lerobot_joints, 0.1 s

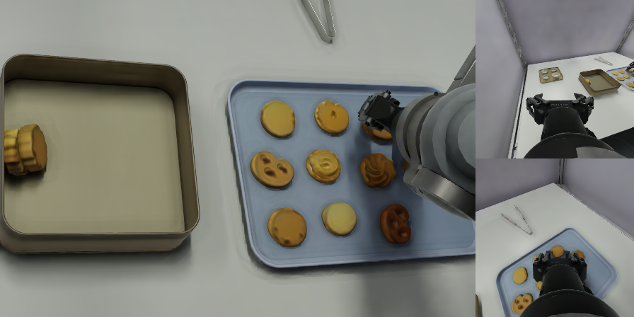R joints -23 40 -48 105 113 9 77, 476 -290 19, 44 -31 -84, -58 -81 0, 42. L joints 129 -72 -75 -135 -27 30 30, 299 362 173, 79 -17 -59, -23 -97 -3, 102. Camera 152 197 702, 35 -37 -86, -14 -93 34
{"right_j1.pos": -22.8, "right_j2.pos": 40.3, "right_j3.pos": -48.5, "right_j4.pos": 104.9, "right_j5.pos": 113.1, "right_j6.pos": 8.6, "right_j7.pos": 77.4, "right_grip.pos": 41, "left_j1.pos": 129.1, "left_j2.pos": -72.4, "left_j3.pos": -75.1, "left_j4.pos": -135.1, "left_j5.pos": -27.1, "left_j6.pos": 30.1, "left_j7.pos": 29.8, "left_grip.pos": 100}

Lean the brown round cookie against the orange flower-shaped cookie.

{"right_j1.pos": -20.1, "right_j2.pos": 37.4, "right_j3.pos": -44.7, "right_j4.pos": 109.5, "right_j5.pos": 119.7, "right_j6.pos": 7.3, "right_j7.pos": 79.7, "right_grip.pos": 39, "left_j1.pos": 129.1, "left_j2.pos": -72.4, "left_j3.pos": -75.1, "left_j4.pos": -135.1, "left_j5.pos": -27.1, "left_j6.pos": 30.1, "left_j7.pos": 29.8, "left_grip.pos": 100}
